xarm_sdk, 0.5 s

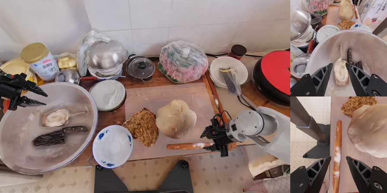R 251 -282 67, 3 38 -92, 100 -1 2, 44. L 456 373 202, 0 -53 -85, -100 0 0, 36. Camera 95 -7 781, 50 -5 -87, -10 -100 0
right.set_servo_cartesian([251.5, -281.5, 67.4, 178.5, -22.5, 90.0])
right.set_gripper_position(455)
left.set_servo_cartesian([455.6, 372.5, 201.5, -179.9, -32.2, -89.9])
left.set_gripper_position(376)

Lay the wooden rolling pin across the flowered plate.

right.set_servo_cartesian([248.7, -289.0, 57.7, 180.0, -21.9, 86.4])
right.set_gripper_position(464)
left.set_servo_cartesian([455.7, 372.4, 201.4, -179.8, -32.1, -89.9])
left.set_gripper_position(386)
